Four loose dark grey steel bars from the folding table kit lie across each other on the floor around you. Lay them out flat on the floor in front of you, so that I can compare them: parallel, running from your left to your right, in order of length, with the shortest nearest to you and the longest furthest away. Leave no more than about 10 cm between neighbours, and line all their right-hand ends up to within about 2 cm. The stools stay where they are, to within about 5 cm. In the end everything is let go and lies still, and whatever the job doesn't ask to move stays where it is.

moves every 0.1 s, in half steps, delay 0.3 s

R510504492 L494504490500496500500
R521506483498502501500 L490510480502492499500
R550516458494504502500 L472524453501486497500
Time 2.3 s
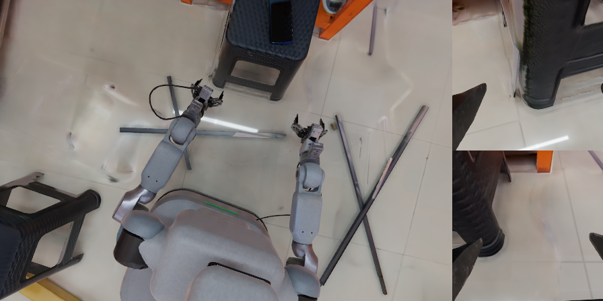C592 R604807287516558580598499481102e581762135 L501812319537562569587503451102e428764187

R568520440492504501500e547470457 L452534431501480497500e472480427
R590526420489504500500e559458443 L425550412497478499500e455466417
R598528412490504502500 L412556402496480500500
R602532406490506502500 L400562405492478501500
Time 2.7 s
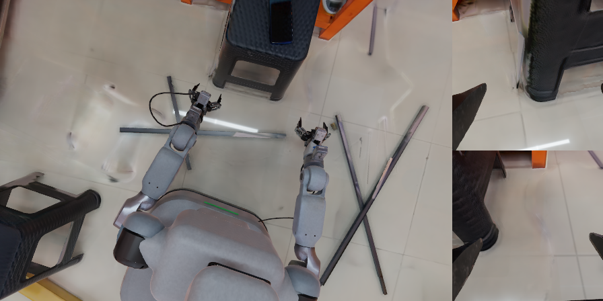C592 R610809282516560578598500480102e584760131 L497815313532560573591503459102e428762179

R605536403490508502500 L396564409488474503500e473458424
R602536402488508503500e549444450 L402566415486464502500e492470438
R604534399488508503500e553438455 L411572415481460501500
R601534398487508501500 L440570427480458498500
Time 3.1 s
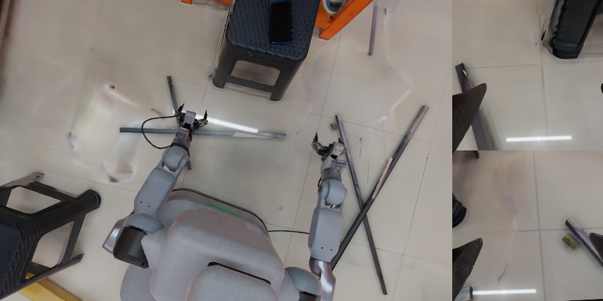C592 R629814264517565574597500477102e593751120 L478826295519563575597501474102e422756162

R598538395488508503500 L453562444482458499500
R596536396489510505500 L475550460486466497500e521512504
R600534392486510503500 L484544472488472498500e498512522
R596532391488510503500e533450480 L495532489494486500500
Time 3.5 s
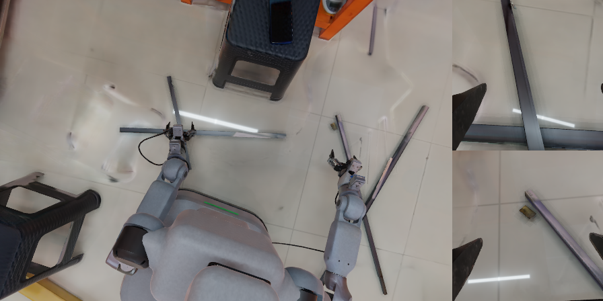C592 R649821245519571568596500473102e602741112 L462840279498572569600500503102e427753152

R596532391488512503500e532452483 L506528493497494499500
R590538387487512505500 L501516497e473502524
R588536388487514505500 L501508497e458498530
R589538386487516505500
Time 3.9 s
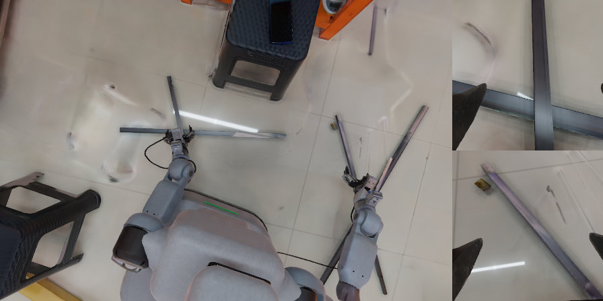C592 R668827224521576561594500467102e607732107 L459848275487577563598500520102e430755153

R586540387487516505500 L506500500
R578546390487516505500 Le472498522
R572548401489516505500 Le464496528
R552548422493512505500
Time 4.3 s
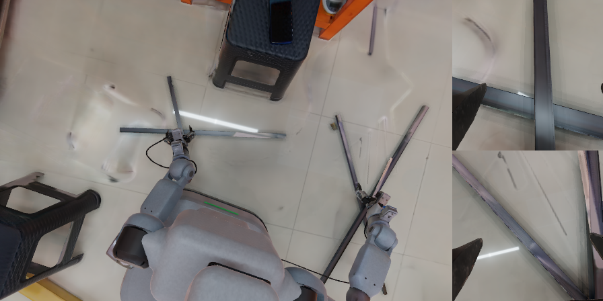C592 R685834202523582552591501458102e611727107 L459849274487577563598500521102e425755157

R540546438495510504500
R526538463496506502500
R512530482 Le469496526
R502516495 Le471496525
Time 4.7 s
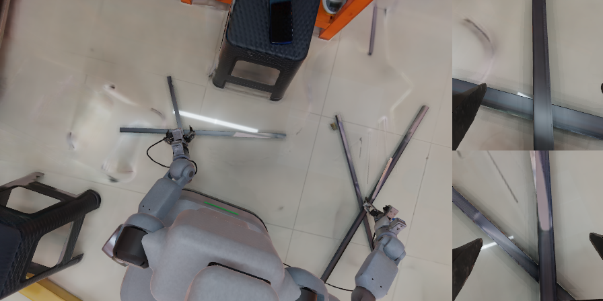C592 R697844184524586544586501450102e613728110 L459849274487577563598500521102e422754160

R501506497
hold
hold
hold
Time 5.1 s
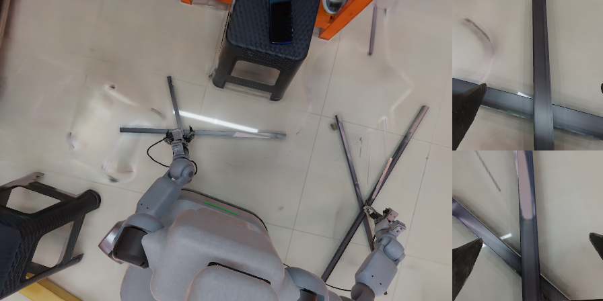C592 R700848181525587543585501448102e614730113 L459849274487577563598500521102e419754162

hold
hold
hold
hold
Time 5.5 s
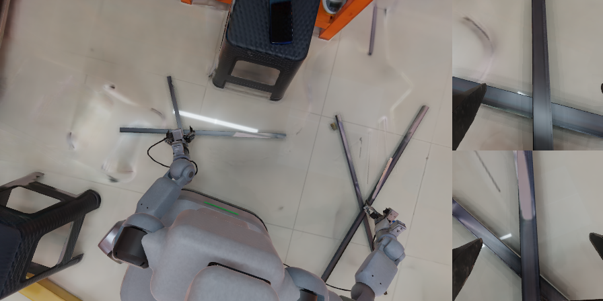C592 R700848181525587543585501448102e614730113 L459849274487577563598500521102e419754162

hold
R489526494498500501460 L501520502500498500460
R479552487498500501460 L502542504500498500460
R477552486498502501460 L502542499500500500460
R487538490500502500460 L501532497498500501460e496506521
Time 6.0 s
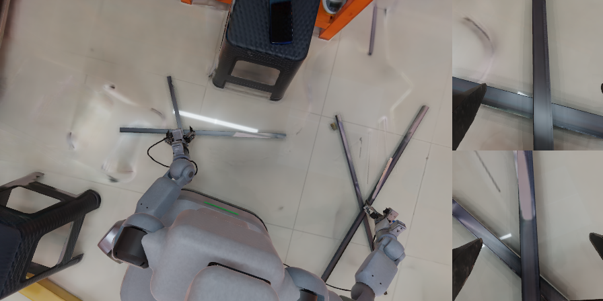C592 R700849181525587543586501448097e614731114 L459850274486577563598500521097e419754163

R501516497502500499460 L501518497498500501460e492502516
R501506497500500500460 L501504502500502500460
R501498497498500501467 L500498500500500500469
R500496500500500500480 L500496500500500500482
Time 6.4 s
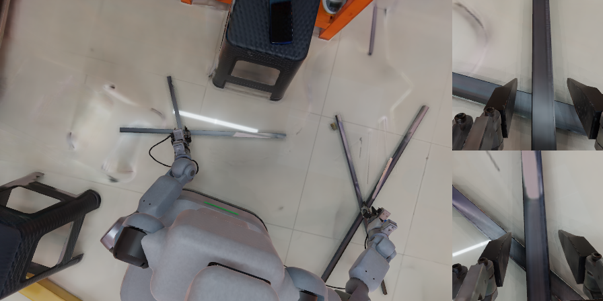C592 R697857179525587543586501448041e612735116 L459856274486577562598500522040e420756165

R500480500500500500480 L500480500500500500482
R500464500500500500480 L502466499500500500482
R506444504 L502446504e473486498
R510430509 L502436504e471482497
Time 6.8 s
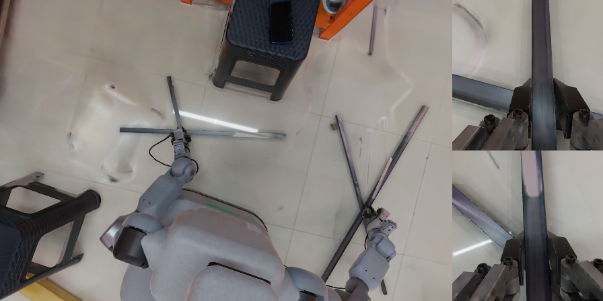C592 R696858178524587542586501448021e612734116 L459856274486577562598500522020e419756166

R508432510 L504436505
R506440510 L505444502
R503458507 L502462504
R506470508 L502474504
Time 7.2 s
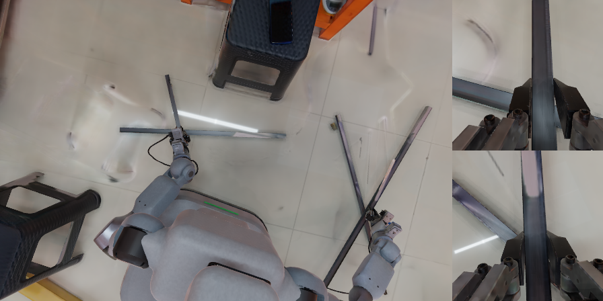C592 R696848177524588542586501448021e612729110 L459847274486577562598501522020e415753166

R506480508 L500488500
R505486507 L499494503
R505490507 L499496503
R505492507 L498496501
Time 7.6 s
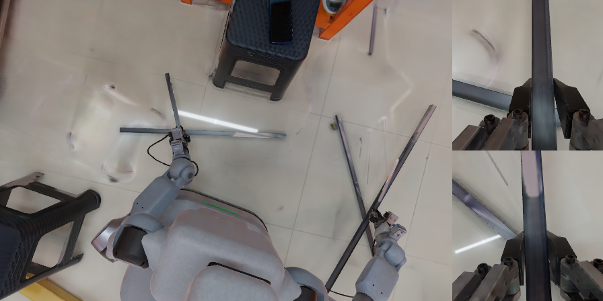C592 R696842178524588542586501449021e613725106 L460840274486577562598500522020e413752164

R507492508 L498496501
R507492508 L499498503
R505492507
R504494505
R502496504
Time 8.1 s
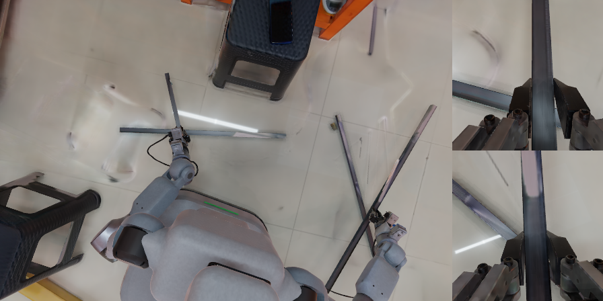C592 R696842178524588542586501449021e613724106 L460840274486577562598500522020e413752164

hold
hold
L490500506502504499490
L478500515
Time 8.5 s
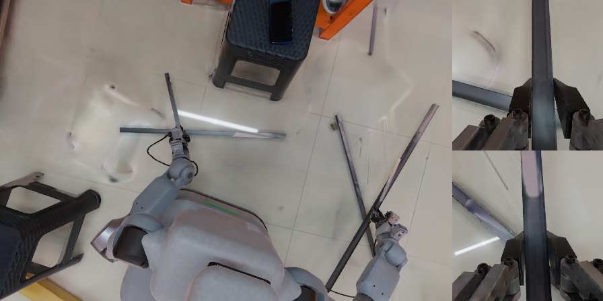C592 R696841178524587542586501448021e613724106 L459840275486577562598500522020e413752164

L457500517501516502490
L452500515501530502490
L451500496502540504490
L466500479503548501490
L482502462500550500490
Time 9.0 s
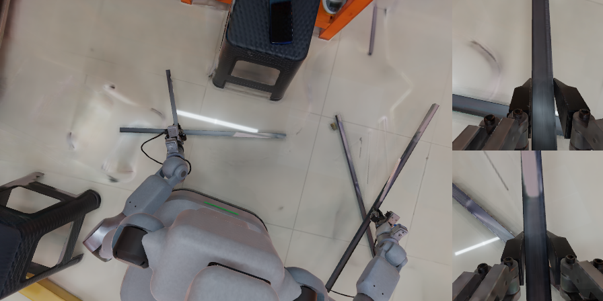C592 R696841179524587542586501448021e613724106 L455839278493576564599499512020e406747167

L492504454501550502490
L511504448501550502490
L520508442499550503490
L538506439500552500490
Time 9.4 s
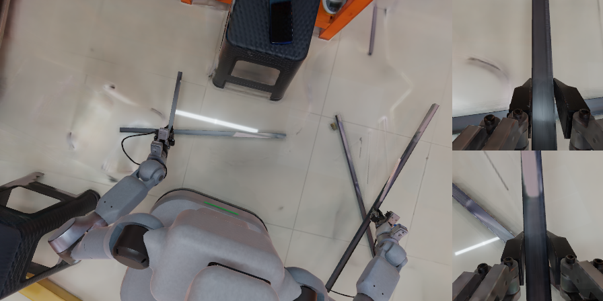C592 R696841179524587542586501448021e613724106 L451839274516575564597499477020e388731172

L549506439500552500490
L569506435498550501490e491488530
L582504436500550500490e498502527
L605500440501548497490
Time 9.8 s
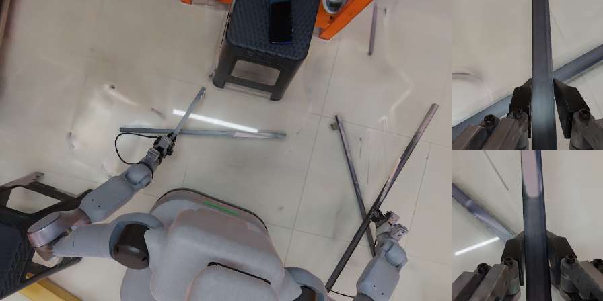C592 R696841179524587542586501448021e613724106 L457839263539574555582500442020e379720180

L620498440501548497490
L632496444498544496490
L637494450498538496490
L640494458500532496490
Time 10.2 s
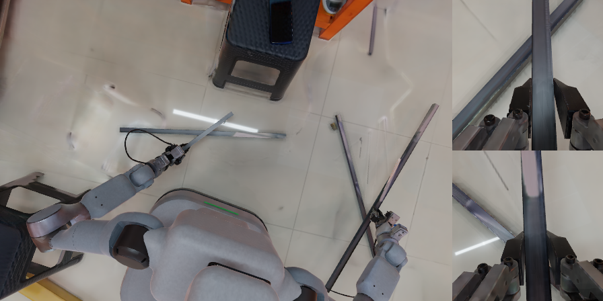C592 R696841179524587542586501448021e613724106 L475840250555575537555501417020e379721186

L643492459500530496490
L643494463500526496490
L645492469500524496490
L643496469501520497490
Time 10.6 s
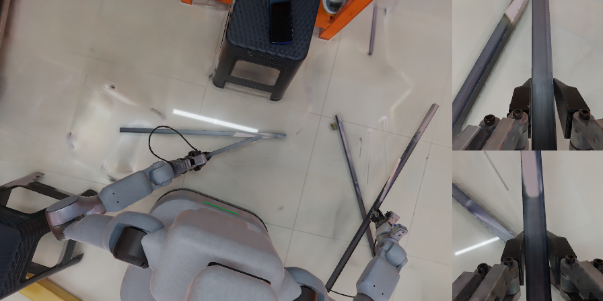C592 R696841179524587542586501448021e613724106 L501840239563575520531500405020e387733191

L642498472501518497490
L642498472499518498490
L640500477499516498490
L639512480501512497490
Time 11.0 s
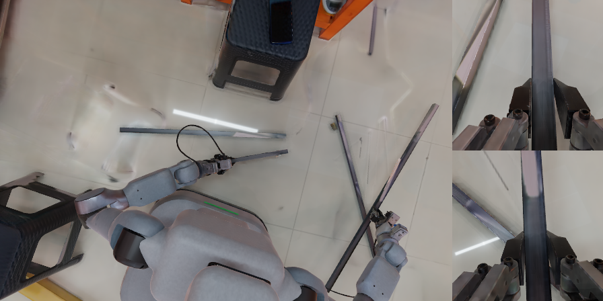C592 R696841179524587542586501448021e613724106 L530840232567574510515500401020e402749195

L634524480499510498490
L613542482498510501490
L598552490501508502490
L571562495
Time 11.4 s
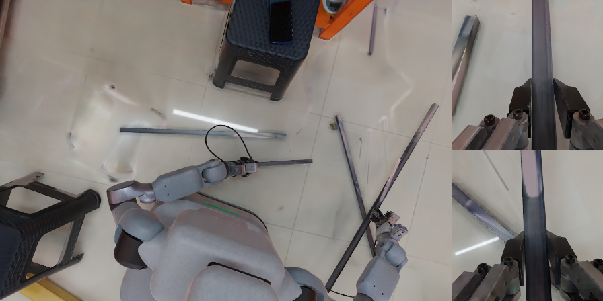C592 R696841179524587542586501448021e613724106 L559841228569573503505500400020e423761200

L555564491500504500490
L530562494
L516556498
L508538499
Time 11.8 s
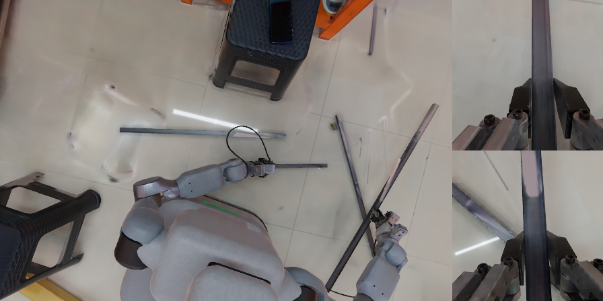C592 R696841179524587542586501448021e613724106 L578850225569572500500500400020e442766203

L504524498e513498521
L504510498e504498520
hold
hold
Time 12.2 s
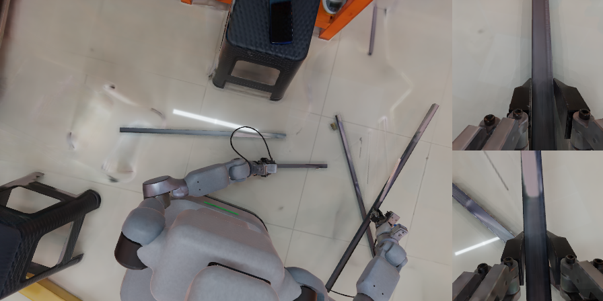C592 R696841179524587542586501448021e613724106 L581859225569573499500499400020e449767204

hold
L500500500500500500540
L500498500500500500540
L498484501500500500540
L496470502500500500540
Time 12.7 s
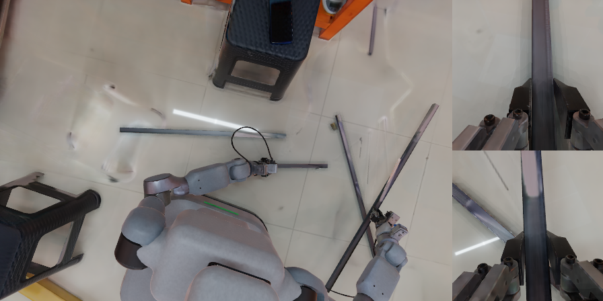C592 R696841179524587542586501448021e613724106 L581860225569573499499500400023e449767206

L477436514499502503540e454488530
L457410522499502503532e432482539
L429406549503504503516
L408414555502506506505
